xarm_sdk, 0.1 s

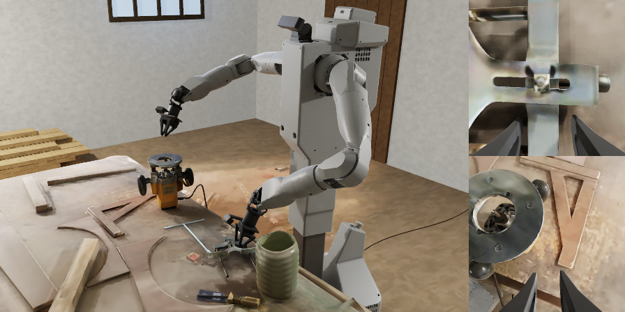R 607 -404 337, 50 36 -79, 58 -81 0, 21. L 441 192 22, 42 -3 -91, -9 -100 -1, 43. Camera 1022 1690 990, -33 -88 -34, -94 35 0
right.set_servo_cartesian([607.2, -403.9, 336.9, -179.8, -37.8, 35.3])
right.set_gripper_position(194)
left.set_servo_cartesian([441.1, 191.6, 22.3, -179.5, -25.2, -5.6])
left.set_gripper_position(411)

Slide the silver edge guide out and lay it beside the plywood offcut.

right.set_servo_cartesian([609.4, -404.3, 340.3, -179.9, -37.8, 35.4])
right.set_gripper_position(193)
left.set_servo_cartesian([427.9, 192.6, 60.7, -180.0, -25.7, -5.3])
left.set_gripper_position(427)
